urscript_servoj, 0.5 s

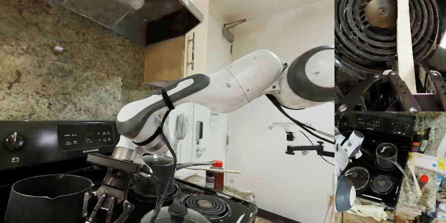R joints 1 35 8 -90 35 120 61, 676 210 15, -6 57 -82, 95 28 12, 34. Camera 348 500 317, 46 -89 2, -89 -46 5
servoj([0.0172, 0.6048, 0.1321, -1.5679, 0.6153, 2.0904, 1.0593])
rq_move(156)

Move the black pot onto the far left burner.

servoj([0.0033, 0.5466, 0.0994, -1.4684, 0.6027, 1.9379, 1.1295])
rq_move(96)
